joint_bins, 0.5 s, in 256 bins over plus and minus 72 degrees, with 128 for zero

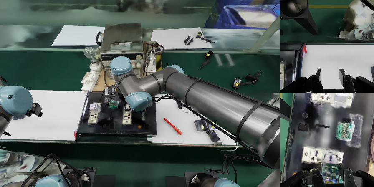R joints 120 -79 109 -120 -90 112, 384 69 125, 0 -1 -100, 99 13 0, 43. L joints 100 -113 125 -103 -90 10, 290 488 207, 0 1 -100, 1 100 1, 46. Camera 73 -3 755, 53 1 -85, 2 -100 0

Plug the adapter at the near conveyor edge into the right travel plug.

128 128 128 127 128 128 10 128 128 128 128 128 128 130
